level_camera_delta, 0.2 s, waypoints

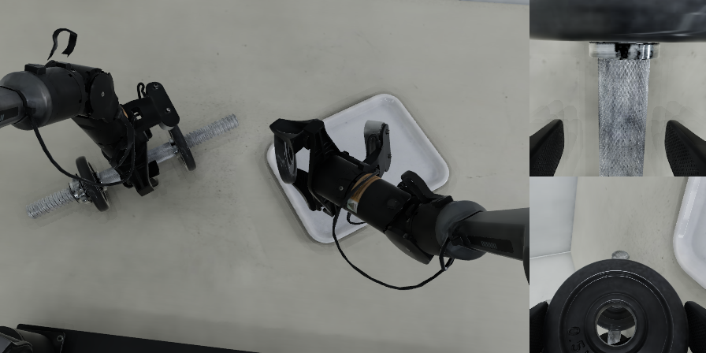R 36 599 296, -65 42 63, 25 91 -35, 94. L -199 671 311, 8 100 3, 46 -1 -89, 69. Camera 708, 0 92 39, 100 0 0

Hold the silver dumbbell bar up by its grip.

R495478503507499505458 L502501498499500500501
